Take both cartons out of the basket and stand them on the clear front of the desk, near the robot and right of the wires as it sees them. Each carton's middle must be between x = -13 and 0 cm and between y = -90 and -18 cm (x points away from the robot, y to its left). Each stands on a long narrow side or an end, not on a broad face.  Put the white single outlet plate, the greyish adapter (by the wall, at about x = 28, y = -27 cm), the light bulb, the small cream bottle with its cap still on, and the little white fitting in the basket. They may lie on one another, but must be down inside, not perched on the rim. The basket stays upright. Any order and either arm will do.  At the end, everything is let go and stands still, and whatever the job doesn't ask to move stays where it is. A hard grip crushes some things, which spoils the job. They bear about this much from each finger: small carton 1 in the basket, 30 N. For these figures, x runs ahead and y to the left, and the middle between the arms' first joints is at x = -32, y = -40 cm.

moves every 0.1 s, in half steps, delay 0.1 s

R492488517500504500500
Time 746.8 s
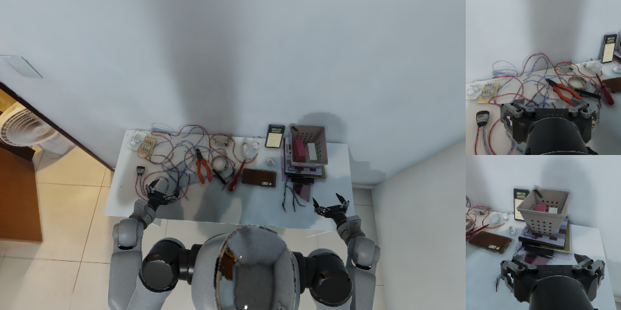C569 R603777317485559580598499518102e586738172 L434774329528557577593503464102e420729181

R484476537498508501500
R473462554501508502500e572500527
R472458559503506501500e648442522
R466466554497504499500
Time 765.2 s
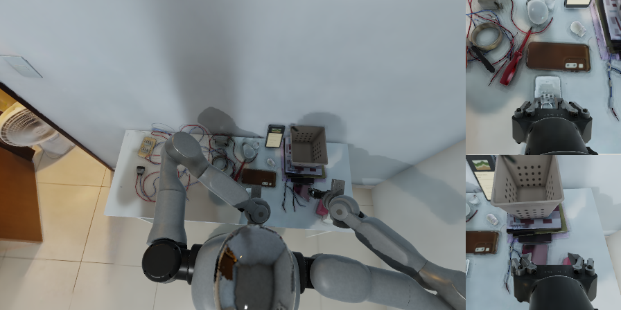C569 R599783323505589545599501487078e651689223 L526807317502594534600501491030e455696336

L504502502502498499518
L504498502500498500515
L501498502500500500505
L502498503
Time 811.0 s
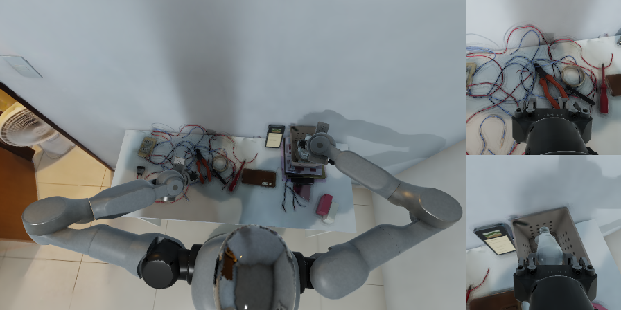C569 R589767369516591539594498467055e644682280 L456783345511589544597500475047e373680273

R514584507
R508572509
R505560508
R504542509
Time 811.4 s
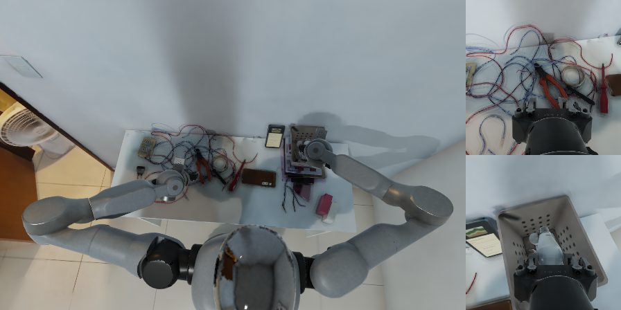C569 R593783370516590539594499465055e643687281 L456783345511589544597500475047e373680273

R503532505e495522508
R502514503499500498514e498518501
R500506500498500501511
R498500504500500500509
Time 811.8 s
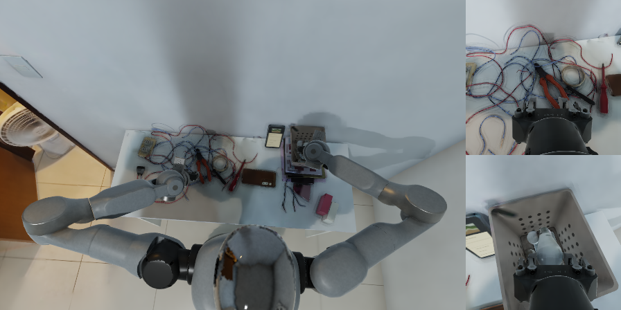C569 R593788371517591539593498464056e642691283 L456783345511589544597500475047e373680273

hold
hold
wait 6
R498484494
R496468491
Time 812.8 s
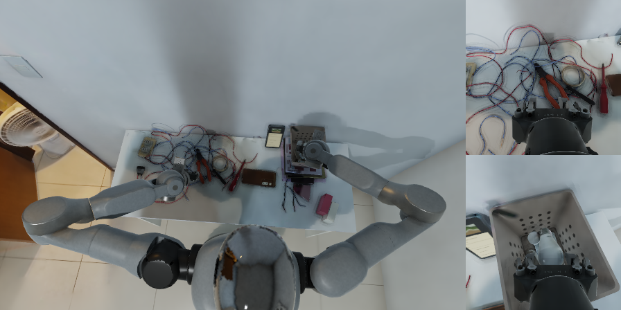C569 R593788371517591539593498464065e642691283 L456783345511589544597500475047e373680273

R491444487
R491432482
R492424474501494502500
R496422464501490502500
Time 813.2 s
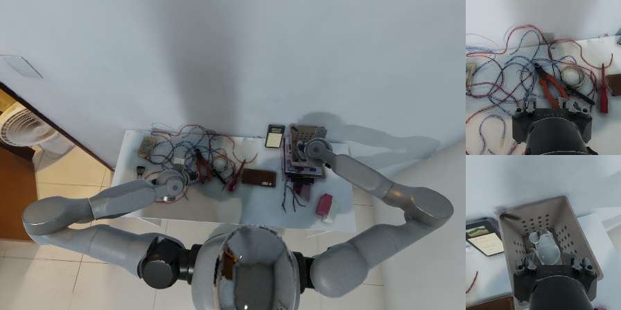C569 R592778368517591538594498465065e644688279 L456783345511589544597500475047e373680273

R505430449501486502500
R509438437502480503500
R516458425502476503500
R516470422502472503500
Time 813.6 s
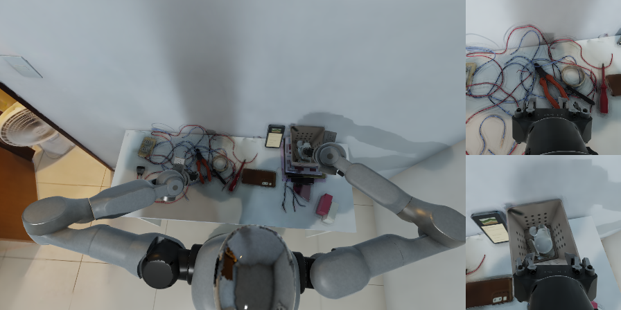C569 R594765358511591540597499476065e649685265 L456783345511589544597500475047e373680273

R516480430499476503500
R514482441501480502500
R508490468501490502500
R501496487
